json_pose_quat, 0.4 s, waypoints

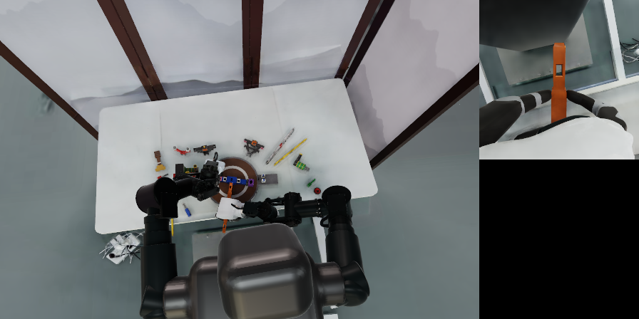R 250 77 35, -23 7 -97, 21 98 2, 14, tips -29 134 182, -34 166 190, -34 130 137, -57 133 135, -75 133 133. L 424 89 35, -38 -15 -91, 89 -34 -31, 21, tips 47 130 181, 53 167 189, 48 129 136, 70 130 131, 89 132 128. Camera 40 19 1244, 36 -2 -93, -8 -100 -2
{"right": {"position": [0.250, 0.077, 0.035], "rotation": [0.118, -0.104, -0.987, -0.022], "gripper": 0.014, "thumb": [-0.029, 0.134, 0.182], "index": [-0.034, 0.166, 0.190], "middle": [-0.034, 0.130, 0.137], "ring": [-0.057, 0.133, 0.135], "little": [-0.075, 0.133, 0.133]}, "left": {"position": [0.424, 0.089, 0.035], "rotation": [0.053, -0.792, -0.573, 0.201], "gripper": 0.021, "thumb": [0.047, 0.130, 0.181], "index": [0.053, 0.167, 0.189], "middle": [0.048, 0.129, 0.136], "ring": [0.070, 0.130, 0.131], "little": [0.089, 0.132, 0.128]}}

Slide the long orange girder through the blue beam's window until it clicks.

{"right": {"position": [0.255, 0.076, 0.036], "rotation": [0.118, -0.106, -0.987, -0.024], "gripper": 0.000}, "left": {"rotation": [0.053, -0.790, -0.575, 0.205], "gripper": 0.000, "thumb": [0.047, 0.129, 0.181], "ring": [0.069, 0.130, 0.131]}}
